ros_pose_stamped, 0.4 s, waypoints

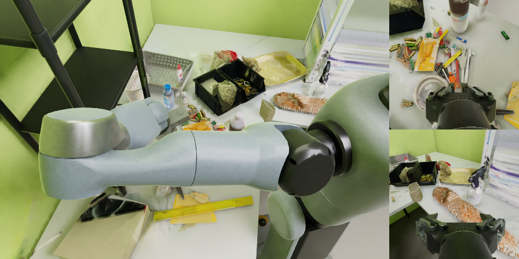R 300 -321 128, 78 24 -57, 27 -96 -4, 103. L 331 332 55, 12 -32 -94, -99 -14 -8, 17. Camera -179 441 875, 58 -17 -80, -28 -96 0
right_pose: {position: {x: 0.3001, y: -0.3214, z: 0.1282}, orientation: {x: -0.879, y: -0.115, z: -0.456, w: 0.080}}
right_gripper: {position: 0.1032}
left_pose: {position: {x: 0.3307, y: 0.3316, z: 0.0555}, orientation: {x: 0.740, y: -0.650, z: 0.155, w: 0.083}}
left_gripper: {position: 0.0172}

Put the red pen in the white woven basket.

left_pose: {position: {x: 0.3334, y: 0.3194, z: 0.0159}, orientation: {x: 0.741, y: -0.648, z: 0.153, w: 0.085}}
left_gripper: {position: 0.0188}
